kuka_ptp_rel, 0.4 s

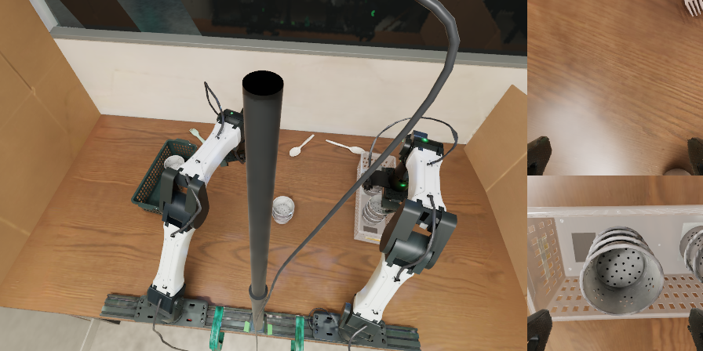R joints -15 114 103 -78 0 -100, 362 -361 159, 2 -1 -100, 99 -13 2, 92. L joints -21 128 124 -74 -8 -37, 463 109 157, 25 6 -97, 31 -95 2, 91. Camera -112 -8 930, 56 4 -83, 9 -100 2

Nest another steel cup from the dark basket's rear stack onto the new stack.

R: GRIP(92.4)
L: PTP_REL {A1 13.36, A2 7.25, A3 12.99, A4 -6.76, A5 -3.24, A6 -17.64}
L: GRIP(91.9)
